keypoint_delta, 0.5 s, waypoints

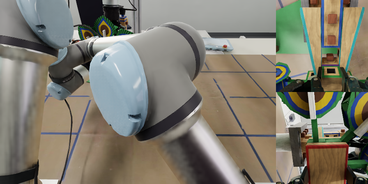R -153 367 690, 44 0 90, 1 -100 -1, 63. L -131 346 760, -5 99 -16, 95 0 -30, 32. Camera 587, 0 67 75, 100 1 0

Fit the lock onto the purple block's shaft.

R500500500500519501501481501 L500500501515500495485500504
